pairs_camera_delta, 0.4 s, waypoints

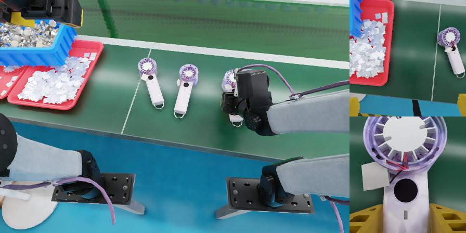R 197 -58 638, 3 -28 96, 100 0 -3, 39. L -258 -201 408, 3 7 100, 100 3 -3, 89. Camera 549, -2 -51 -86

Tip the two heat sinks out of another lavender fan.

R: position x=+0 y=-6 z=-10 rotation rx=+0.1 ry=-0.2 rz=+0.3 grip=-7 | L: position x=+0 y=-1 z=+0 rotation rx=+0.2 ry=-0.2 rz=+0.0 grip=+1
